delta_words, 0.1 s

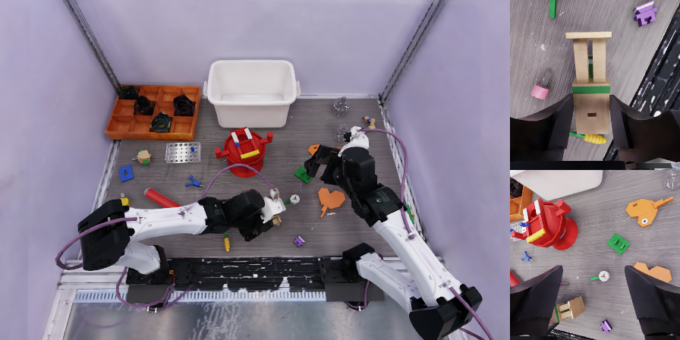R 200 736 436, -21 47 86, 93 36 3, 86. L 10 891 302, 57 78 24, 38 1 -93, 46. Camera 968, 0 87 49, 100 0 0

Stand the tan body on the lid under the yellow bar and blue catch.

R right 0 tipaway 0 open 1 L right 4 up 15 away 2 tipaway 1 tipright 2 close 16
